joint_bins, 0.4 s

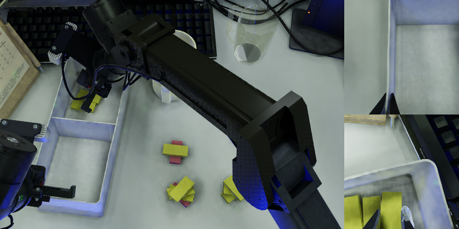R joints 39 149 137 -43 -9 -28, 470 118 45, 30 47 -83, 92 -36 13, 19. L joints -32 66 33 -21 -16 -19, 260 189 60, 56 -8 -83, -14 -99 0, 2. Camera -5 -5 711, 51 -4 -86, -1 -100 4

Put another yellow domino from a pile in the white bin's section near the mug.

128 126 129 126 128 128 100 128 128 128 128 128 128 1
